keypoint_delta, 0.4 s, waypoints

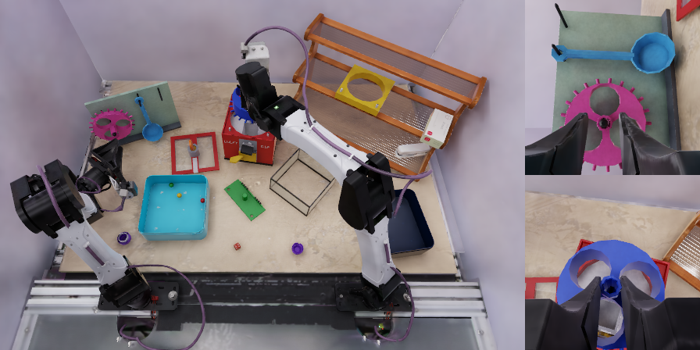R -16 709 655, -13 40 91, 99 0 15, 19. L -402 840 550, 60 4 80, 3 100 -8, 31. Camera 963, 2 88 48, 100 -2 0

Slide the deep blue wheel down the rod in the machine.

R500530500519503503481503497 L500500500500495501500504500
